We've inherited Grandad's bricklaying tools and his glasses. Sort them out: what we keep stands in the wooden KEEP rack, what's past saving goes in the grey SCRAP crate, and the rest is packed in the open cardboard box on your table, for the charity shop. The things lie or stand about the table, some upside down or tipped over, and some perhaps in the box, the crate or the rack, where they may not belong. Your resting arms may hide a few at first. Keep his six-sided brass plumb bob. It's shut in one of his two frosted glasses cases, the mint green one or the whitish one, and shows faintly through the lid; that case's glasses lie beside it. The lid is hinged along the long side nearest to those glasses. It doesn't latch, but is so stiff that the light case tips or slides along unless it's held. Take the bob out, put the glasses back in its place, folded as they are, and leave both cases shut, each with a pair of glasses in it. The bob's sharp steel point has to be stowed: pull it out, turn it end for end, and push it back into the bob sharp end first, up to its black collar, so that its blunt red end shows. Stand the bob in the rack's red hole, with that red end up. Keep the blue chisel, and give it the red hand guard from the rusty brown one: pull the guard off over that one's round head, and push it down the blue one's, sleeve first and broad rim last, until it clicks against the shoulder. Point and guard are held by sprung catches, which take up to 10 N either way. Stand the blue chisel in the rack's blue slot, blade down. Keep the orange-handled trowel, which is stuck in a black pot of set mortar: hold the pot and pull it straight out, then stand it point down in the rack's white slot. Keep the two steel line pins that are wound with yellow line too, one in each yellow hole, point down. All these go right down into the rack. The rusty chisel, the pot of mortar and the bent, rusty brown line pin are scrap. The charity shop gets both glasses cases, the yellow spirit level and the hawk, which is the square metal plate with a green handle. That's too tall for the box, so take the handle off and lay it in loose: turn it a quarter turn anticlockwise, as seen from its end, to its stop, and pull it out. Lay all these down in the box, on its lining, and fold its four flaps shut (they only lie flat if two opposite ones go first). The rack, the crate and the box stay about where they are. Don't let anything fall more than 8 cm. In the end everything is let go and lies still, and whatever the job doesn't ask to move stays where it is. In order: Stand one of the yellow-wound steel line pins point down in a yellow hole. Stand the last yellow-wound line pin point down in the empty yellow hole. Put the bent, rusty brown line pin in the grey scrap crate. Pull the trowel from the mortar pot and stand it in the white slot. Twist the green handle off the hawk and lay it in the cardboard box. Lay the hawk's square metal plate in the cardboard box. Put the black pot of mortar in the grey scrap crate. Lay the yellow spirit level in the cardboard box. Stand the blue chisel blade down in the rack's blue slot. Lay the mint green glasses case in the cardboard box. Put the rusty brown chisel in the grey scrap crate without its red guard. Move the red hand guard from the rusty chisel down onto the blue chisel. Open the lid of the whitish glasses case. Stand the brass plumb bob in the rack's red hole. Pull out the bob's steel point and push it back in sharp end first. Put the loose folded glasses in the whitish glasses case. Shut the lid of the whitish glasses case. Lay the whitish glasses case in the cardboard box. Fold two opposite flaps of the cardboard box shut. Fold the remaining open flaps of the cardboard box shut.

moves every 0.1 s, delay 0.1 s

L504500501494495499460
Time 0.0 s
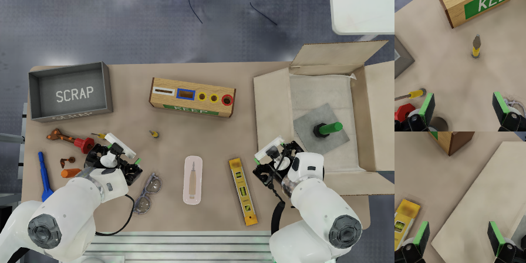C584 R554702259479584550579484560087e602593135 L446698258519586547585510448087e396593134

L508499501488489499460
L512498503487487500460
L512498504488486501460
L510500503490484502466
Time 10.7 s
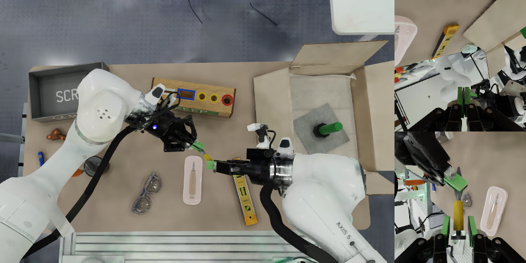C584 R509678248417555509555583505030e606594145 L504683259578542454563455564004e407609189

R492505503
R492505503
R495504502
R498502502500500501469
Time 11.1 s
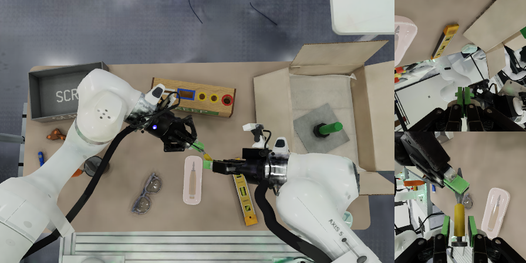C584 R507679248417555509555583505030e604594146 L504683259578542454563455564004e407609189

R500501502500500501469
R500501502500500501472
R500501502500500500479
R499501502500500500480
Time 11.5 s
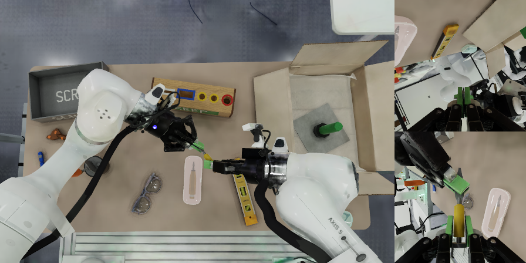C584 R507679248417554509555583504020e604594146 L504683259578542454563455564004e407609189

R500501502500500500480
hold
hold
hold
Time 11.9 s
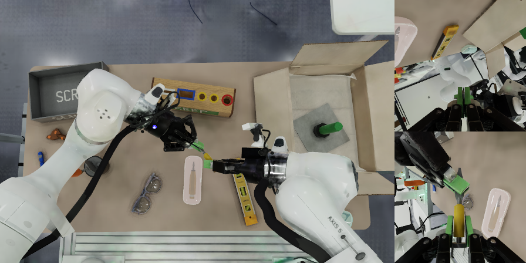C584 R507679249416554509555584504020e604594146 L504684259578543454562455564004e407609189

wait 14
R500500501501500500514
R500500501501500500507
R500500501500500500507
L499501503
